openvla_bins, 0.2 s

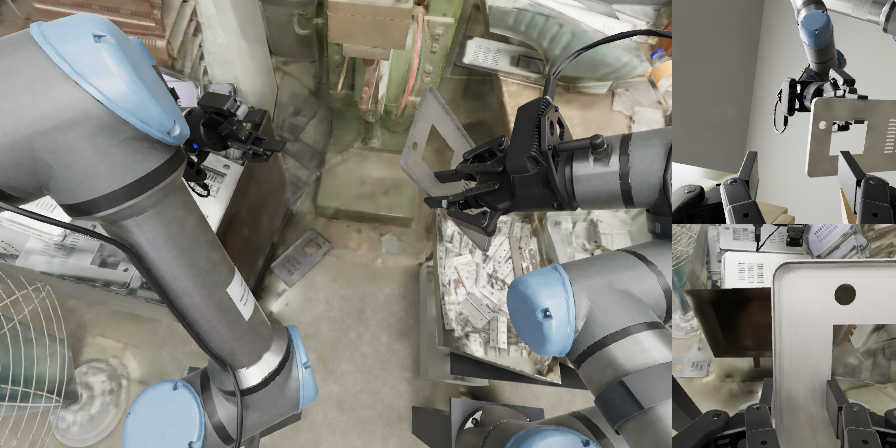R 145 -48 521, -68 2 73, 34 -88 33, 37. L -102 -140 557, 82 17 -55, 39 52 76, 57. Camera 761, -6 -41 -91

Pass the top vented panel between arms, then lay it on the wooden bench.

170 122 138 121 148 111 0 127 128 128 128 128 128 164
